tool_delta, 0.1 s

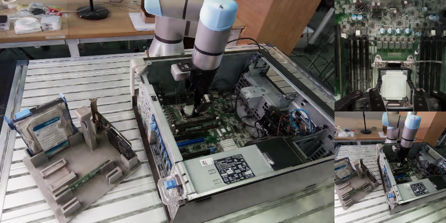R 135 470 482, 0 100 1, -32 -1 95, 41. Camera 512, 8 71 70, 99 -11 0

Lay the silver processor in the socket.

R500500500500500500466
